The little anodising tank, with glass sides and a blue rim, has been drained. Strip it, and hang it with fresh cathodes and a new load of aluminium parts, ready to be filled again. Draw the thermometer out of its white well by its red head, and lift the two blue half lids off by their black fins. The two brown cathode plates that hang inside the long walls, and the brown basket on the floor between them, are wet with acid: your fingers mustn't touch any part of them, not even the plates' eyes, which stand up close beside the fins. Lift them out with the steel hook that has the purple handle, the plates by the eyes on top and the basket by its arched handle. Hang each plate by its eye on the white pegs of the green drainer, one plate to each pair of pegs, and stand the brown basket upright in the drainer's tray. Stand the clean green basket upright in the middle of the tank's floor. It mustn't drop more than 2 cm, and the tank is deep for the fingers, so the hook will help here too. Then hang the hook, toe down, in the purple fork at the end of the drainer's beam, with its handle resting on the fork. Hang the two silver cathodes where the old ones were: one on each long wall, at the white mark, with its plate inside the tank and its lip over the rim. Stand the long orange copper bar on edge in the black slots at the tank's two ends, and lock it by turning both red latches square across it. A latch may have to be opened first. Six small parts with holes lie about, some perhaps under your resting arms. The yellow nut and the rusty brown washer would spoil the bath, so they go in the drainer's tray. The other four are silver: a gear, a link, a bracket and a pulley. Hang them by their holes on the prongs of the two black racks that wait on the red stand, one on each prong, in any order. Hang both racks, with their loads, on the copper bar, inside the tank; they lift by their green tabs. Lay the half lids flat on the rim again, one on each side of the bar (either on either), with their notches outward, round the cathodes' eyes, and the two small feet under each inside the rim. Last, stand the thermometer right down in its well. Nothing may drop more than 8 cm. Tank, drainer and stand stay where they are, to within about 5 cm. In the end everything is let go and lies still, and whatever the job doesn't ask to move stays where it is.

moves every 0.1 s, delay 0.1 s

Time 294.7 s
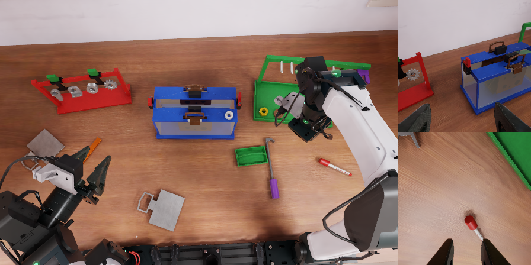C569 R574666320524597501579479558020 L446637294539521590592501460050

R466465514519525505495
R468470514517526504500
R468470514516526504500
R468470514516526504500
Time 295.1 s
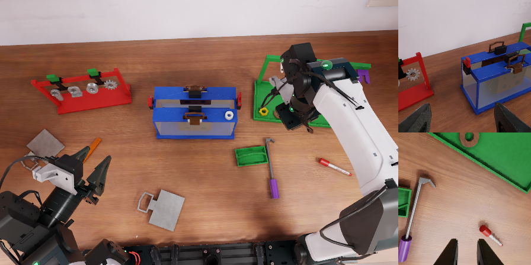C569 R564657326521597512591476534015 L446637294539521590592501460050

R469472514516526504495
R470473514516526503495
R472473514517526503500
R473474514517526502500
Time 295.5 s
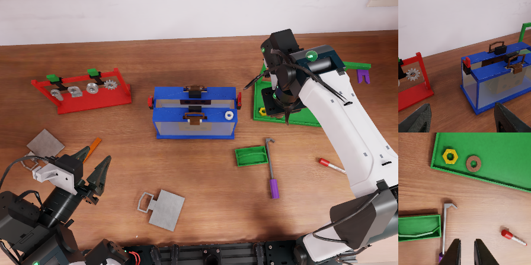C569 R553650331520596522597478509011 L446637294539521590592501460050

R474475514517526502500
R474476515517526502500
R474479515518526502489
R474481514518526502489
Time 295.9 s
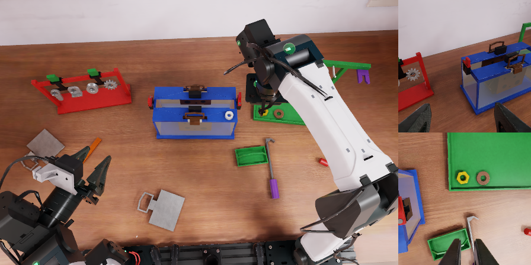C569 R543644336522593530597482483000 L446637294539521590592501460050

R475486514518527502500
R475489515518527502500
R476495515518527502500
R476498515519526501500
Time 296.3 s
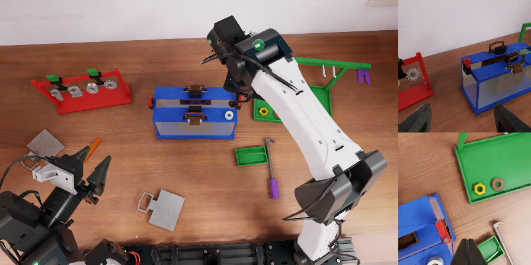C569 R533644342528589537590490458000 L446637294539521590592501460050

R482506510516522500500
R488509507513518499500
R493509505511514499500
R495509503509510498500
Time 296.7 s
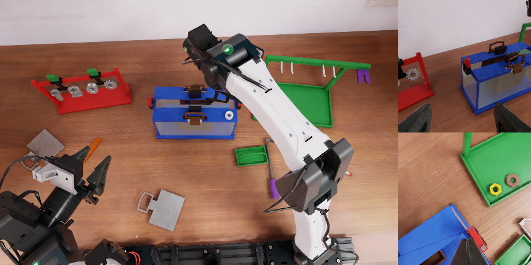C569 R527649345533585540580497441000 L446637294539521590592501460050

R498506500506507497500
R500500497506504498500
R502495496508503499500
R502496495506501498500
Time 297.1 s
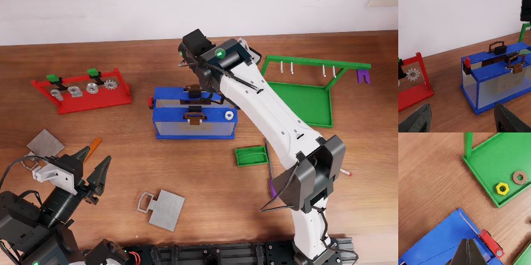C569 R526653346535584542576500436000 L446637294539521590592501460050

R503490494505501498500
R502485496505500498500
R502487497505500498500
R501490498504500497500
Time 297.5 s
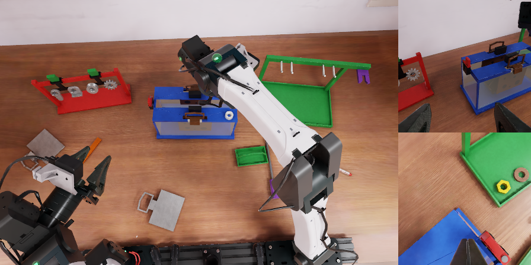C569 R526656346536584541576499435000 L446637294539521590592501460050

R502490497504500497500
R502490497503499497500
R502490497503499497500
R501490497503499497500
R501490497503499497500
R501490497503499497500
R501490497503499497500
R501490497503499497500
R501490497503499498500
